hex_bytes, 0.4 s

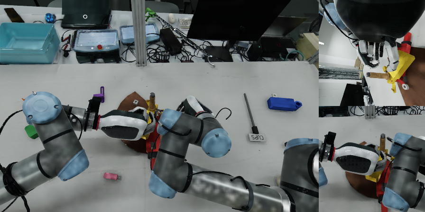R 113 709 377, -77 61 20, 49 35 80, 33, tips -29 112 190, -30 159 191, -52 159 185, -19 106 114, -62 116 85. L -35 652 329, 20 86 47, -92 0 40, 72, tips -66 -88 183, -64 -177 187, -84 -159 173, -37 -102 119, -79 -117 77. Camera 844, 4 86 50, 100 -5 0

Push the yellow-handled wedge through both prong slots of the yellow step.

7B981C8519B18EEAFC9BC8008008008008008008008008008008008008008008008008008008008008003CE800800800800800800800800800800800800800800800
